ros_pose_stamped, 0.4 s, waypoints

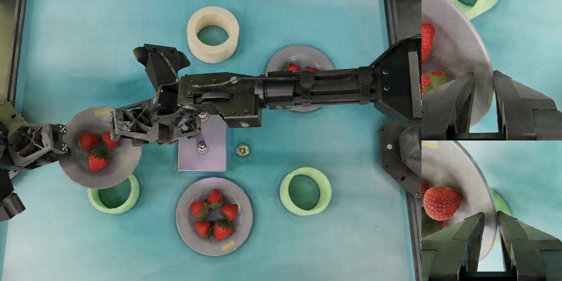R -3 119 117, -9 49 -87, 14 -86 -50, 9. L -33 265 116, 6 -39 -92, -18 90 -39, 14. Camera -161 -4 793, 22 -1 -97, 1 -100 1
right_pose: {position: {x: -0.0030, y: 0.1192, z: 0.1168}, orientation: {x: -0.963, y: -0.080, z: 0.025, w: 0.256}}
right_gripper: {position: 0.0091}
left_pose: {position: {x: -0.0327, y: 0.2653, z: 0.1162}, orientation: {x: -0.092, y: 0.975, z: -0.200, w: 0.013}}
left_gripper: {position: 0.0138}

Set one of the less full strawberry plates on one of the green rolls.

right_pose: {position: {x: -0.0579, y: 0.1139, z: 0.1318}, orientation: {x: -0.958, y: -0.077, z: 0.022, w: 0.276}}
right_gripper: {position: 0.0000}
left_pose: {position: {x: -0.0866, y: 0.2570, z: 0.1122}, orientation: {x: -0.072, y: 0.976, z: -0.206, w: 0.020}}
left_gripper: {position: 0.0000}
